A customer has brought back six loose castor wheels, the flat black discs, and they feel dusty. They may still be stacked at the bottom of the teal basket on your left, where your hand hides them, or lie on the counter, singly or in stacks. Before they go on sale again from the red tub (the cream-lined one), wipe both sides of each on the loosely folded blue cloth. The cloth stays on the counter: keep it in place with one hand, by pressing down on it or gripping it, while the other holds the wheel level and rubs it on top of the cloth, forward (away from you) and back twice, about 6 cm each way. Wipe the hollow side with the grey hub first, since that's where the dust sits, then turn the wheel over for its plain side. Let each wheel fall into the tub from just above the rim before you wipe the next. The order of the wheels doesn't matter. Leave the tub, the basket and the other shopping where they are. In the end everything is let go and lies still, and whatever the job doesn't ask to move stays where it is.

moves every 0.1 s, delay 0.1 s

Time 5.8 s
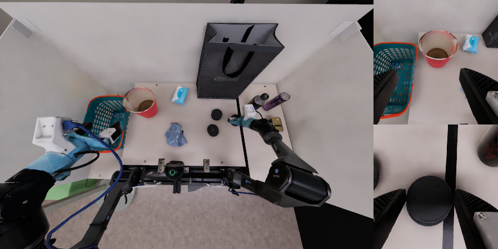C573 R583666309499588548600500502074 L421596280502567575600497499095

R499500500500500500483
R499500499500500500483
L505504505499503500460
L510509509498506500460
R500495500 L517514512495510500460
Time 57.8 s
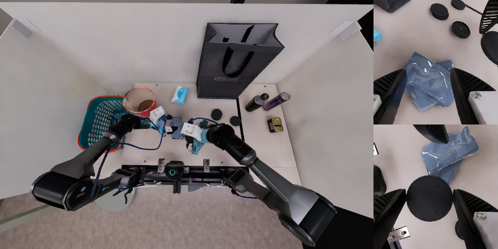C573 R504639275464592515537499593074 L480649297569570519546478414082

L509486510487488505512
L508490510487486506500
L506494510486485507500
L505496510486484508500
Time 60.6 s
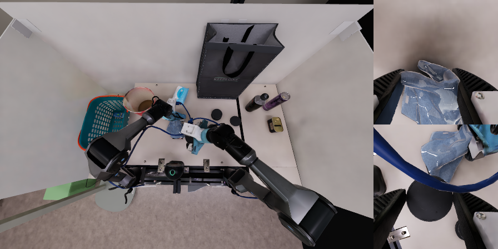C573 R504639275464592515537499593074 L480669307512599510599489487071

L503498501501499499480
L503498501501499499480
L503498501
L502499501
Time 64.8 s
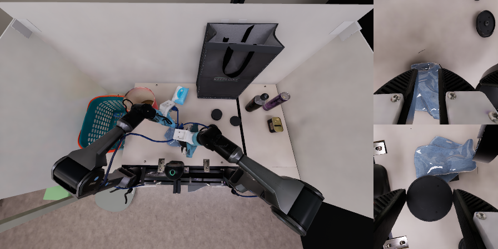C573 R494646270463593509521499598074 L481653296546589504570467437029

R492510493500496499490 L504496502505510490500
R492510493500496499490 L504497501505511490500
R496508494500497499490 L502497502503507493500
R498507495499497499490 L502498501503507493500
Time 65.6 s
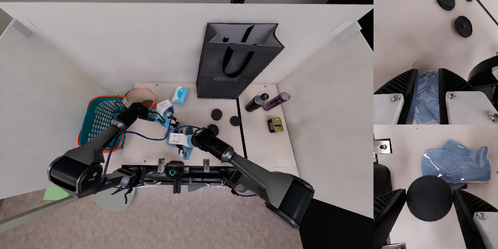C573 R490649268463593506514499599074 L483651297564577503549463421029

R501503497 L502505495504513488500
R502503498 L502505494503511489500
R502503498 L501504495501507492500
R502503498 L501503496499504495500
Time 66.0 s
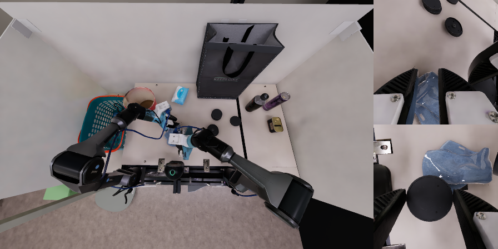C573 R490649268463593506514499599074 L483653297572569500535463414029

R502503498 L501502496498502498500
R502503498 L501502496497501499500
R501502499 L501502496497501499500
L500502497497500499500
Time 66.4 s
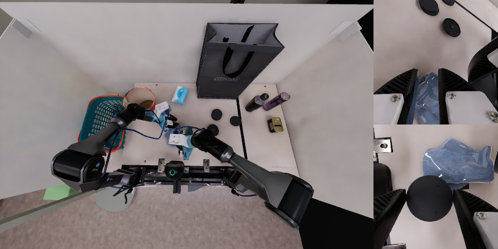C573 R491650267464593505514500599074 L483653297573568499533463413029

L500502497
hold
hold
hold
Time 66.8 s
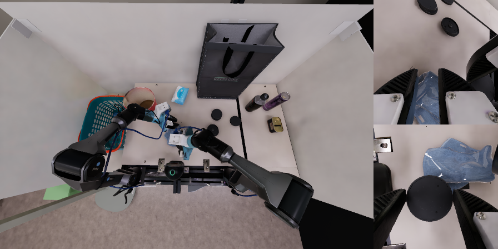C573 R491650267464593505514500599074 L484653296574568498533461414029

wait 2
R500500499 L497500499500499500500
R499500497 L494500498500497499500
R500505498 L495506498
R500510499 L497510500
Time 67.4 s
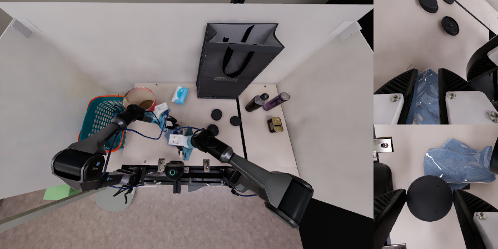C573 R490651266464593505513500599074 L482654294574567497534459416029

R500514500 L499513503
R500515500 L499514504
R500511500 L499512504
R500509500 L499510504
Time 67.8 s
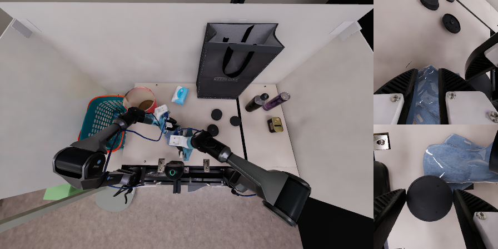C573 R490655266464593505514500599074 L482658294575566498534459415029

R500508500 L499509504
R500508500 L499509503
R500508500 L498510502
R500508500 L498511501
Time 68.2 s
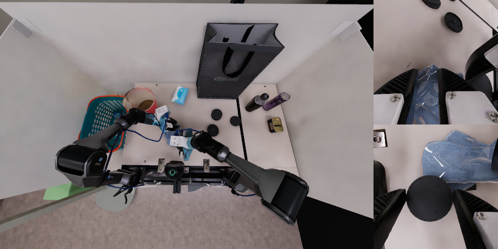C573 R490658266464593505514500599074 L483660295575566499534459415029

R500506500 L498510501
R500504500 L498509501
R500503500 L497509501
L497509501501500503500
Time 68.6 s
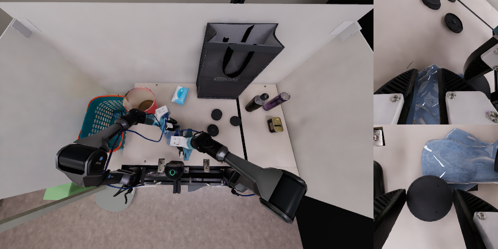C573 R490659266463593506514500599074 L483660295576565499534460415029

L497509501500500503500
L497509501500500503500
L496508501
L496508501
L497507501
L498506500
L497506500
L497506500
L497506500
L498506500
L498506500
L497506500
L497506501
L497506501
R503499509 L497506500
R506497519 L497506500
R506495526 L498506500
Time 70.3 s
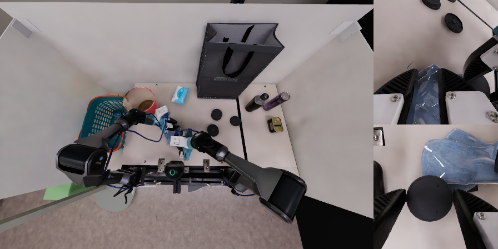C573 R490659267463593504512501599074 L483660295576565499534460415029

R507493531 L498506500
R506493532502502500490 L497506500
R505492530503502500490 L497506499
R503492525503501500490 L497506500
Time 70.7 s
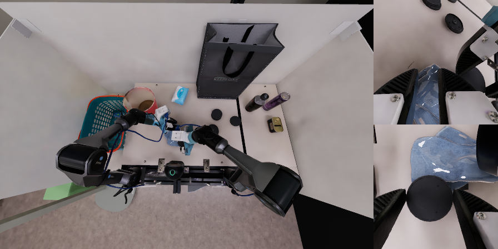C573 R492659273464593502513503599074 L483660295576565500534460415029

R501491518503501501490 L498506499
R500491516503501501490 L498506499
R499490516503500501490 L498506499
R499490517503500501490 L497506499
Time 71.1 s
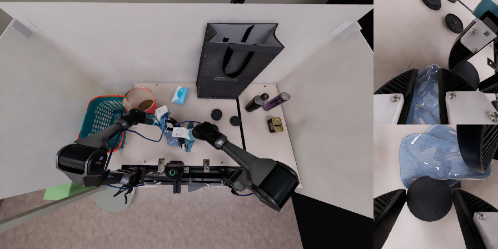C573 R493660277465594502513503599074 L483660295576565500534460415029

R499489518503500502490 L497506499
R499489518504500502490 L497506499
R499488515504500502490 L498506499
R497488511503500502490 L498506499
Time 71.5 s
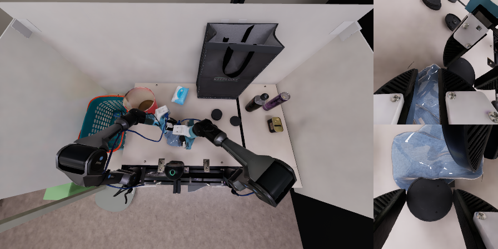C573 R494660280465594502513502599074 L483660295576565500534460415029

R497488509503500502490 L498506499
R498489508503500502490 L497506499
R498489507503501502490 L497506499
R498489507503501502490 L497506499
R498490506 L498506499
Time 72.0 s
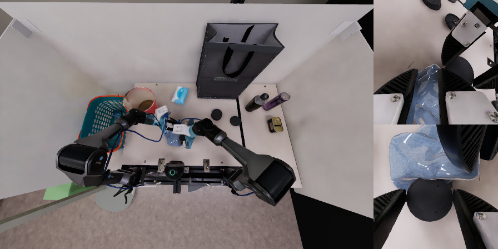C573 R493660280465594503513502599074 L483660295576565500534460415029

R498490505 L498506499
R498492504 L497506499
R498494503 L497506499
R498496502 L497506499
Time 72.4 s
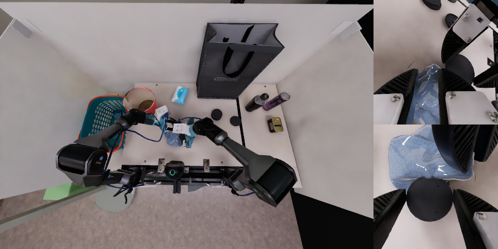C573 R493658281464593504513500599074 L483660295576565500534460415029

R498498501 L498506499
L498506499
L497506499
L497506499
R497501490 L498506499
R496502481 L498506499
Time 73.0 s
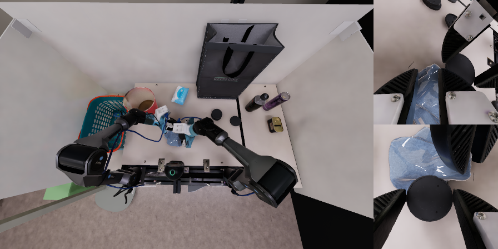C573 R493657282464593505514500599074 L483660295576565500534460415029

R495506468 L498506499
R495512457 L498506499
R501515463497499497490 L498506499
R505515470497499496490 L498506499
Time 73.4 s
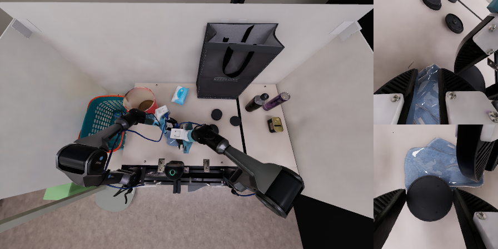C573 R489656272461592507514498599074 L483660295576565500534460415029

R506513475497499496490 L498506499
R508511491498499497490 L497506499
R510509506498499496490 L498506499
R513505523499499496490 L498506499
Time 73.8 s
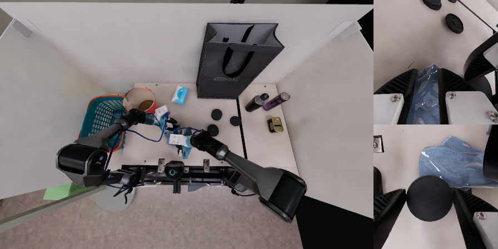C573 R489657270461592507515498599074 L483660295576565500534460415029

R513503532498498496490 L498506499
R512506521497498496490 L498506499
R510509513496498496490 L498506499
R510512509495498496490 L498506499
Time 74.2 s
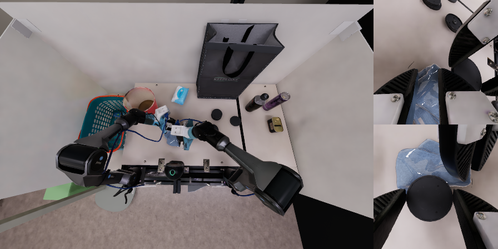C573 R491654281461591510515496599074 L483660295576565500534460415029

R507514494495498496490 L498506499
R505515479495498496490 L498506499
R503518462495498496490 L498506499
R501519452496498497490 L498506499
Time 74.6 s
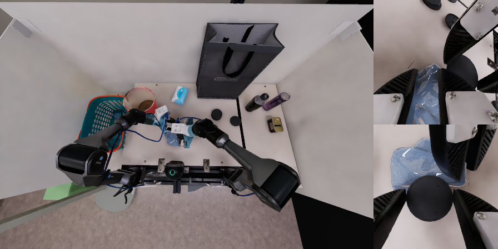C573 R490655279461592508515497599074 L483660295576565500534460415029

R503517462496499497490 L498506499
R505515470497499496490 L498506499
R506514474497499496490 L497506499
R509506480498499496490 L498506499
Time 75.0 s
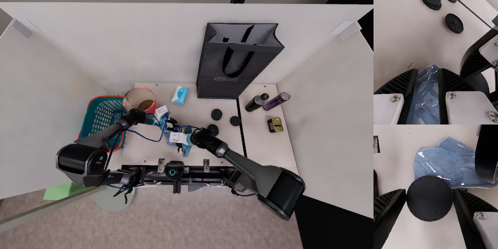C573 R489657270461592507515498599074 L483660295576565500534460415029

R513499485498499496490 L498506499
R513491491498499496490 L500503501
R512487492498498496490 L501500503
R510484493498498496490 L502493504
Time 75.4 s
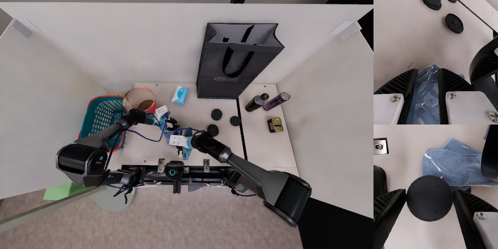C573 R489652267461592507514498599074 L483660295576565499534459415029

R509482494498499496490 L502486505
R510484495497499495490 L502477507
R510487495497499495490 L503468510
R507489494495502497490 L507459511503500497540
